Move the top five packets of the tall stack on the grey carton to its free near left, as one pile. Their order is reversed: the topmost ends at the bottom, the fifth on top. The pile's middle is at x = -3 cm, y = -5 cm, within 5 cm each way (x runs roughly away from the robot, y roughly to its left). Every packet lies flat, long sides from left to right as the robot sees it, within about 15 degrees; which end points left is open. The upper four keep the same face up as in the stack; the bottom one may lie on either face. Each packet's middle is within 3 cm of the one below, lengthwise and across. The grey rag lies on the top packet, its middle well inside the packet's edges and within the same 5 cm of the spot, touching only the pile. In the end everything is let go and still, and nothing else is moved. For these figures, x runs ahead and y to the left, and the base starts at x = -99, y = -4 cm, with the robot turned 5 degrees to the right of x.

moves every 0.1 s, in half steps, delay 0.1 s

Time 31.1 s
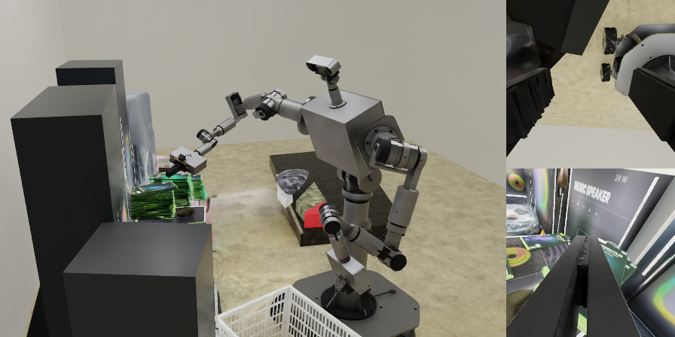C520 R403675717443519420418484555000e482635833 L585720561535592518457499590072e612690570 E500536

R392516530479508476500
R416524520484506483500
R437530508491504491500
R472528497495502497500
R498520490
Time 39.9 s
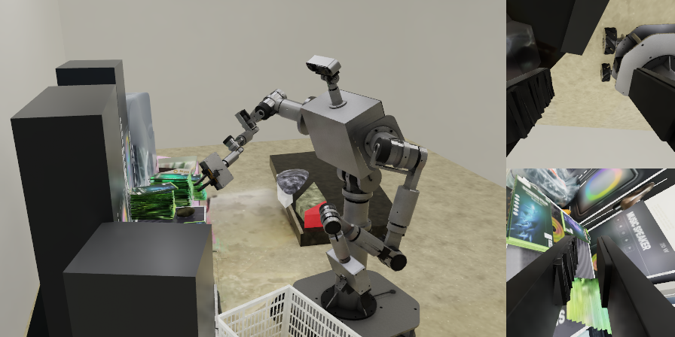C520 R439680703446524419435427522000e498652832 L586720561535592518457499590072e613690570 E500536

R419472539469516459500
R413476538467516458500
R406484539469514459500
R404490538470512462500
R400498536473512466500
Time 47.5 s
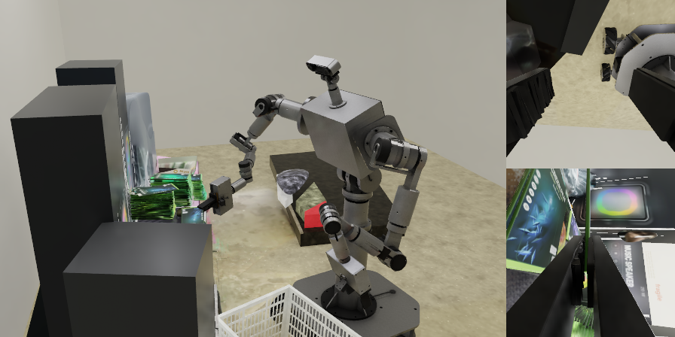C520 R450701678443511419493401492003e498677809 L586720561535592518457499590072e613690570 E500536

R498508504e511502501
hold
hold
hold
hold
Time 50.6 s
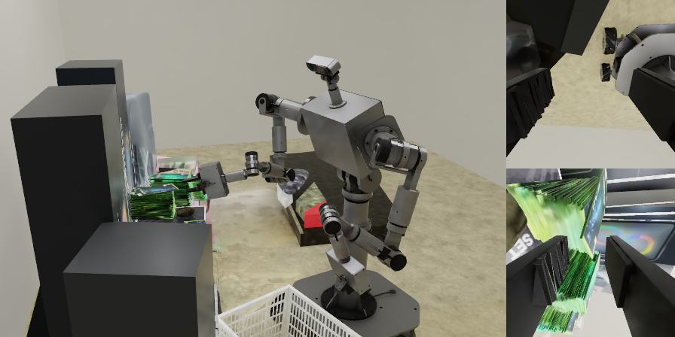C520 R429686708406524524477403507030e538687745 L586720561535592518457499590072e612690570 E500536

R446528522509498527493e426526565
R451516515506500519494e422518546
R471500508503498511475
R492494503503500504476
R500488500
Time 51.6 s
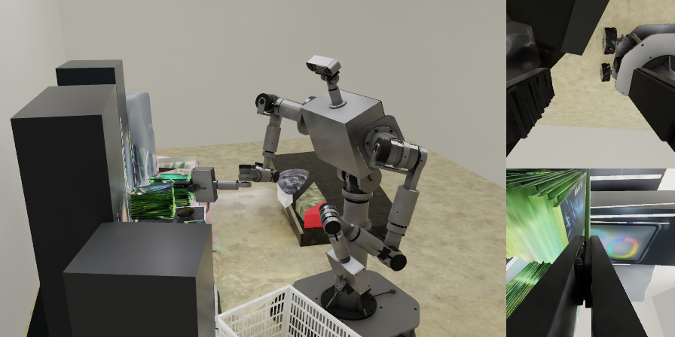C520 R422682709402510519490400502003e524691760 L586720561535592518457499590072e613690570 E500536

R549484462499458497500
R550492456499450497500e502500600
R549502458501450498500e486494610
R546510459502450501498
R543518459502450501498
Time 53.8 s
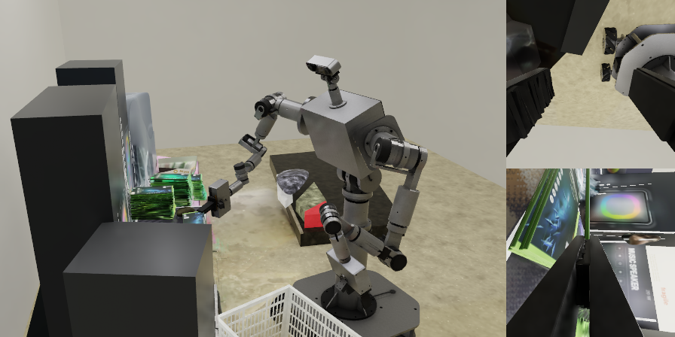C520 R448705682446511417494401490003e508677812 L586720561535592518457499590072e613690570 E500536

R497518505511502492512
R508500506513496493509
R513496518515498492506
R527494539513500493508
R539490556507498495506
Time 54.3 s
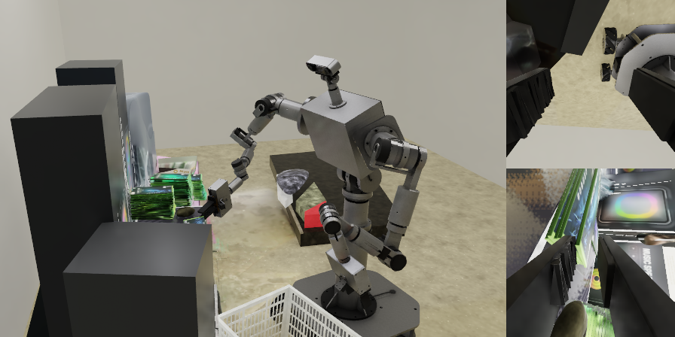C520 R452706689447525419486403479026e503672817 L586720561535592518457499590072e613690570 E500536

R524496553489516474512
R505496543469536455511e601518514
R497500541459542449512e622526500
R489504544456544446510
R486504540454542449510
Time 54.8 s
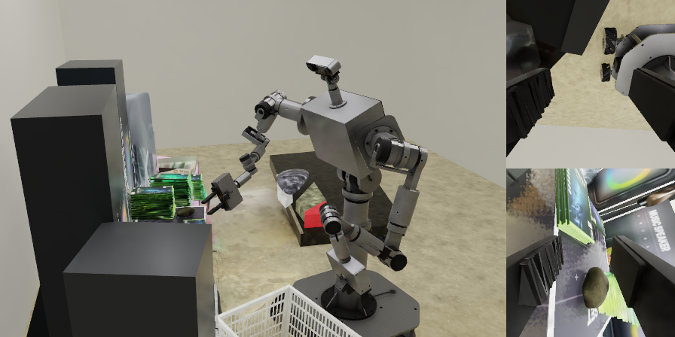C520 R452706699434527430449415515047e520672820 L586720561535592518457499590072e613690570 E500536

R482504538451542452508e616516468
R480508539448542453519
R479508536445542454518
R476510533444542455500
R474508529442542459500
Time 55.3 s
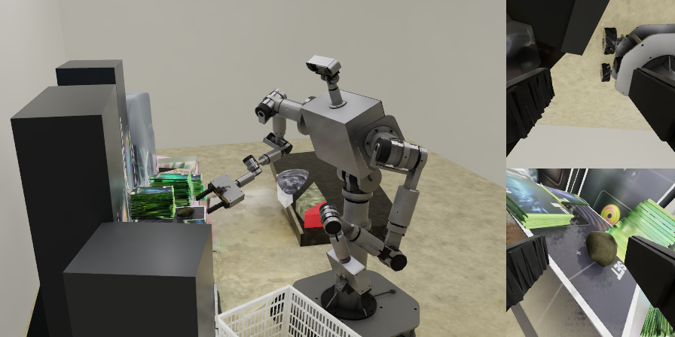C520 R447707709421527444438466571072e545675810 L586720561535592518457499590072e613690570 E500536

R479510518453536469500e569510428
R484510510463528476500e554510431
R491506504480514487500
R496502503496504498500
hold
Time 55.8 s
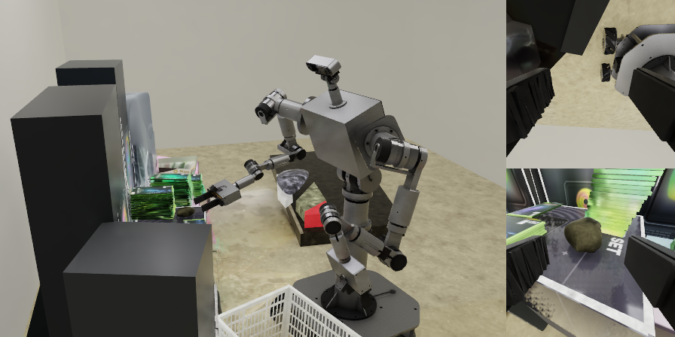C520 R443709712416527453451500587072e556678796 L586720561535592518457499590072e613690570 E500536

hold
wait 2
R473510479
R445518458
R437514456
R437512461
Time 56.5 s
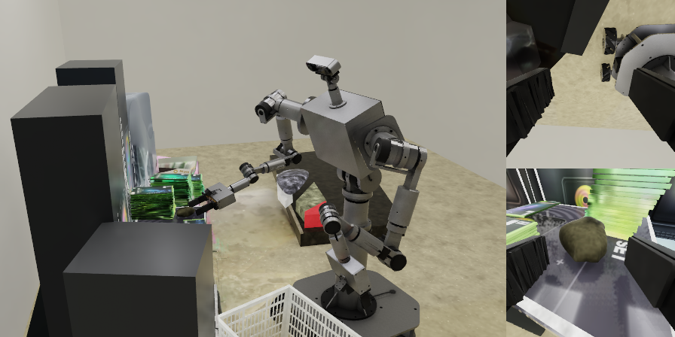C520 R434712706416528454452499588072e550682792 L585720561535592518457499590072e612690570 E500536

R464506477497500501461
R492498494497500501461
R500500500500500500481
R500500500500500500481
R500500500500500500481
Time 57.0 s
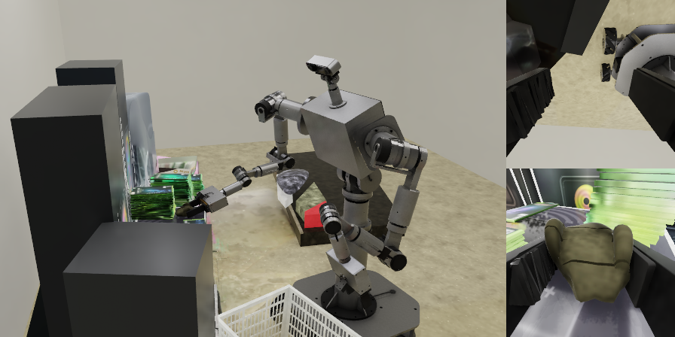C520 R430713703416527454452500588053e541685791 L586720561535592518457499590072e613690570 E500536

R506472489500494500490
R510444480500486500490
R520440448502468501490
R530448421502452501490
R529464409501446503490
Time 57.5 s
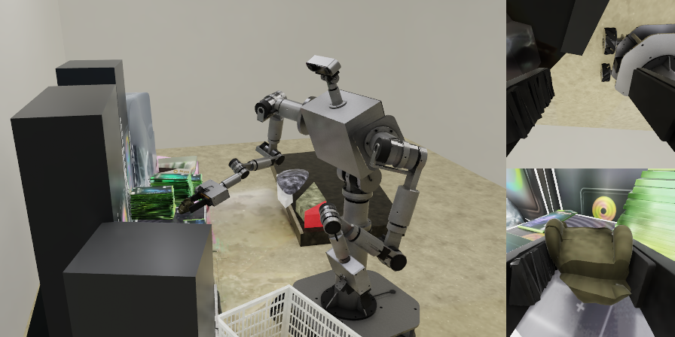C520 R434702692429528436433501575053e522682801 L585720561535592518457499590072e612690570 E500536

R530480403501446503490
R530494403501448503490
R528502402501452503490
R520510422501468503490
R509512444501484503490
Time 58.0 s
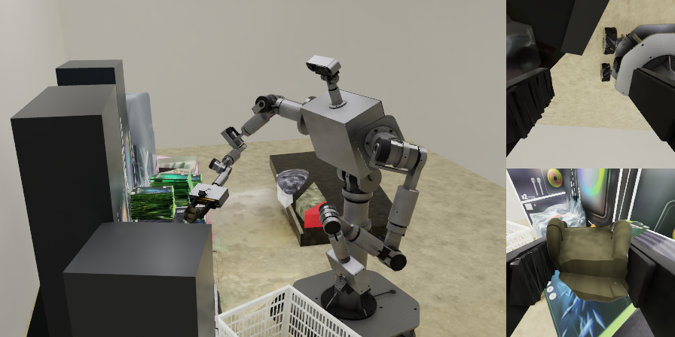C520 R443701666463527411408500538052e484672806 L586720561535592518457499590072e613690570 E500536

R508508468500492500490
R500498491
hold
hold
hold
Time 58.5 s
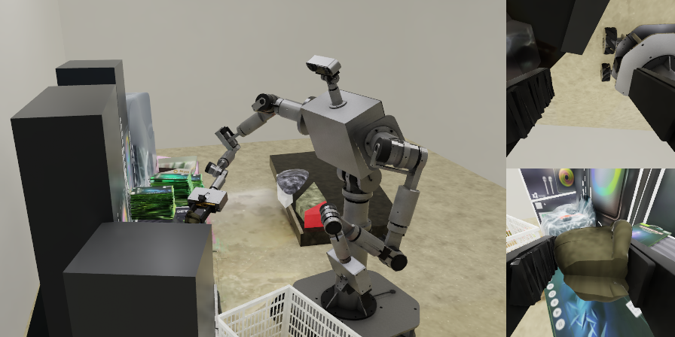C520 R445702662467527410406500535052e478671801 L586720561535592518457499590072e613690570 E500536

R502516501
R500530500
R500524500
R500516500
R500508500502500501521
R502504501502500501521
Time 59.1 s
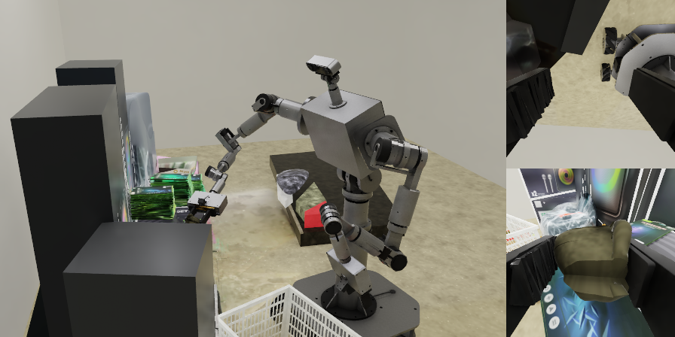C520 R444707662466527410406500535067e479672800 L586720561535592518457499590072e613690570 E500536

R500502500500500500505
hold
hold
hold
R508496524495500502500
R516492547492500503500
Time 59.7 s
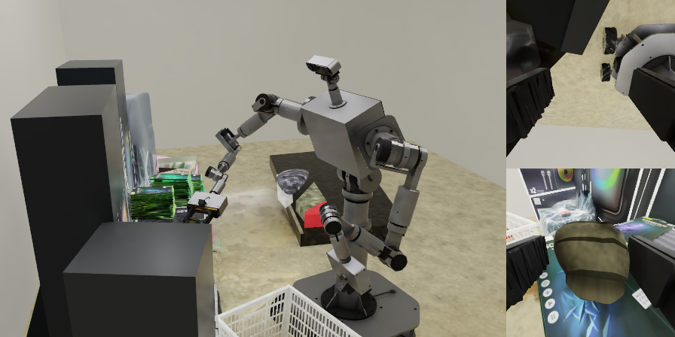C520 R445706663467525409406500534073e482671803 L586720561535592518457499590072e613690570 E500536

R527492570489500503500
R532488586487500504500
R526498579491502504500
R521500563492502503500
R510500532
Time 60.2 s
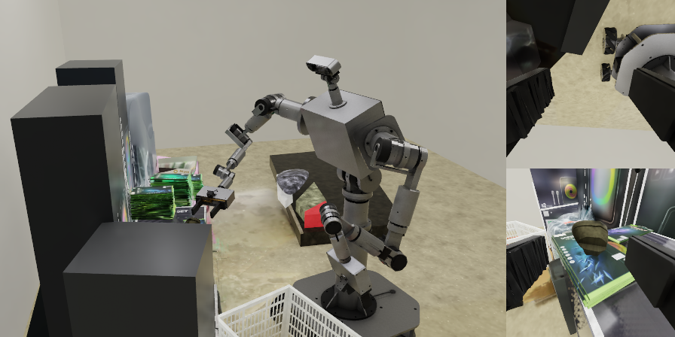C520 R452703682466513407406500535073e493669817 L586720561535592518457499590072e613690570 E500536

R503504508
hold
hold
hold
hold
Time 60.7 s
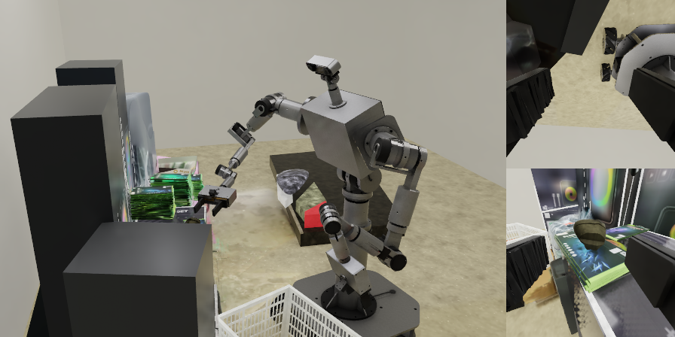C520 R452703684465514407406500535073e496668819 L586720561535592518457499590072e613690570 E500536

hold
hold
hold
hold
hold
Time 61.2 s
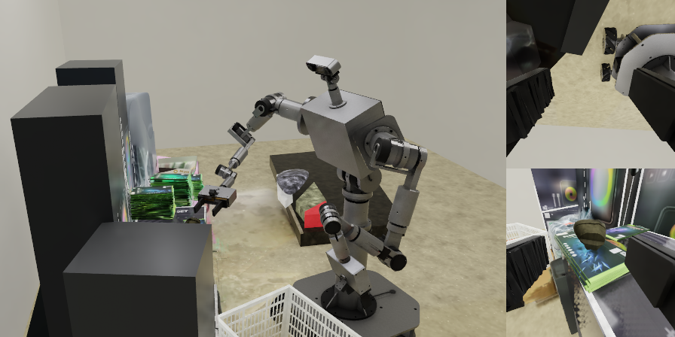C520 R452703684465514407406500535073e496668819 L586720561535592518457499590072e613690570 E500536

hold
hold
hold
hold
hold
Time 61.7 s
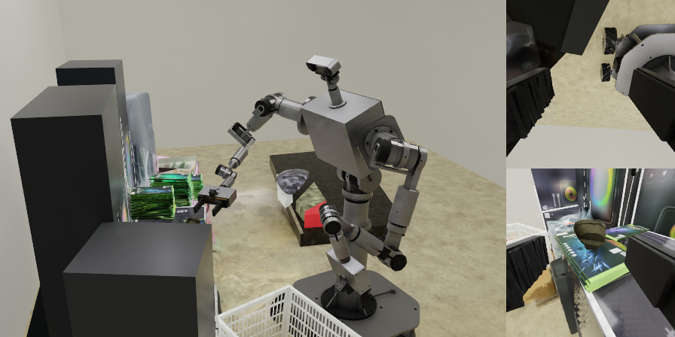C520 R452703684465514407406500535073e496668819 L586720561535592518457499590072e613690570 E500536

done
